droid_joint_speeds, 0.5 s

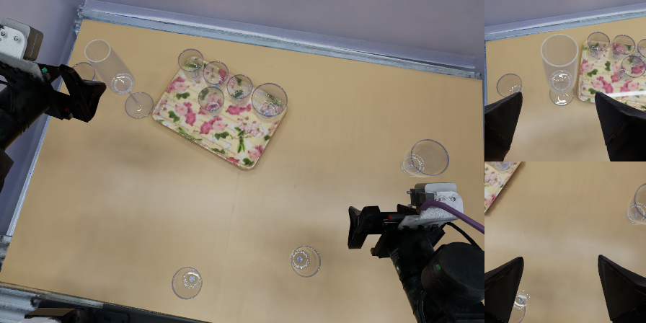R joints 11 58 49 -20 -1 0, 324 -240 208, 84 17 -52, 20 -98 -1, 83. L joints 8 85 71 -8 18 7, 461 323 258, 92 -18 -36, -19 -98 1, 82. Camera 234 -11 757, 24 4 -97, 16 -99 0

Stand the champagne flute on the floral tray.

[0.00, 0.00, 0.00, 0.00, 0.00, 0.00, 0.01, -0.05, 0.29, 0.01, 0.28, -0.05, -0.02, 0.00]
